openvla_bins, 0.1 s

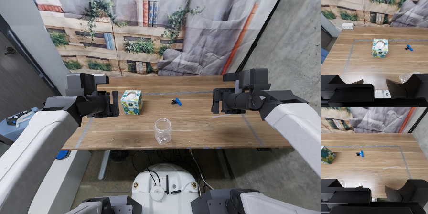R 274 16 537, -2 -6 100, 100 -2 2, 72. L -228 27 530, -2 -8 100, 100 -4 2, 74. Camera 627, -1 -69 -72

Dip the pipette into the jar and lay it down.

130 129 134 123 128 115 250 128 128 128 128 128 128 255
